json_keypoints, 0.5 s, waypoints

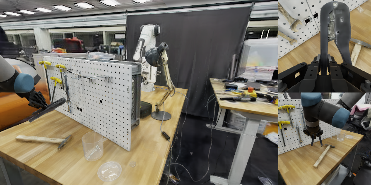R 518 314 158, 47 -25 -84, -65 -75 -14, 13. Camera 157 -445 468, 84 45 -30, 48 -88 2
{"arm": {"points": [460.7, 343.8, 259.3, 528.3, 325.9, 160.3, 507.0, 301.3, 155.7]}}

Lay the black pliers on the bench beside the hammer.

{"arm": {"points": [475.5, 358.9, 242.1, 526.5, 338.5, 135.0, 511.9, 325.1, 132.4]}}
